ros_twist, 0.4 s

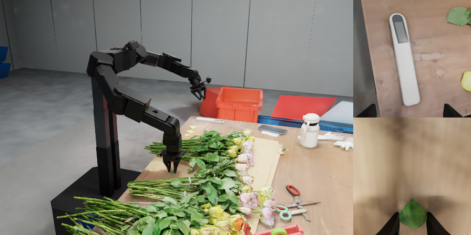R 485 -418 12, 0 -1 -100, 100 3 0, 25. L 418 323 147, 46 -24 -85, -18 -97 17, 59. Camera 973 -1739 788, -31 89 -34, 94 33 0

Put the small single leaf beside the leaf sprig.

right_twist: {linear: {x: -0.005, y: 0.003, z: 0.089}, angular: {x: -0.01, y: 0.02, z: 0.01}}
right_gripper: {position: 0.022}
left_twist: {linear: {x: 0.000, y: 0.000, z: 0.000}, angular: {x: 0.00, y: 0.00, z: 0.00}}
left_gripper: {position: 0.060}
